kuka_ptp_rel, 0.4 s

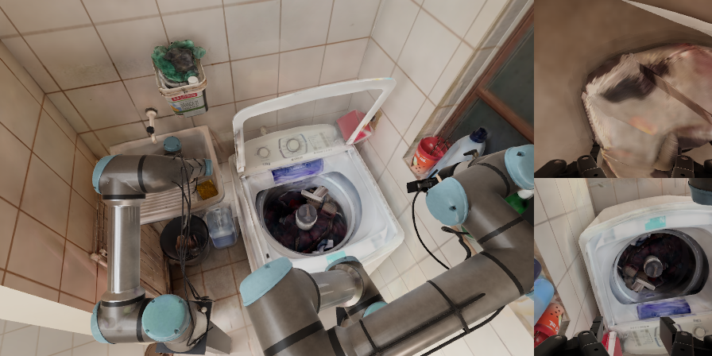R joints 27 -129 108 -77 -65 -69, 323 -395 1084, 43 7 -90, -15 99 1, 62. L joints 93 -32 82 -149 -81 -32, 733 516 507, 13 16 -98, -59 80 5, 62. Camera -105 14 1737, 56 2 -83, 4 -100 0

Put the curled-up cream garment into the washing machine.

R: GRIP(62.5)
L: PTP_REL {A1 -2.59, A2 -8.45, A3 8.34, A4 -3.26, A5 2.87, A6 -1.60}
L: GRIP(22.9)
